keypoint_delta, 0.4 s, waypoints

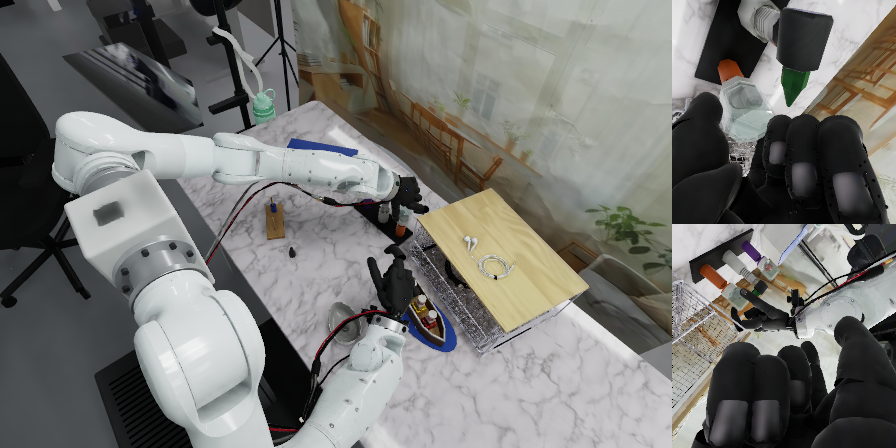R 104 740 456, -53 -21 82, -85 11 -52, 29, tips 0 -124 193, 17 -152 190, 11 -119 114, 15 -111 103, 21 -115 96. L 204 850 686, -4 100 8, 92 0 39, 50, tips -42 124 204, -32 179 204, -11 118 119, -7 114 105, 2 117 92. Camera 964, 0 80 60, 100 0 0

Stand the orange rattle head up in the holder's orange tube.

R500500500504499502496500498t500500500i500500500r500500500l500500500 L500490499505500502495500498t498499500i499502500l500500500
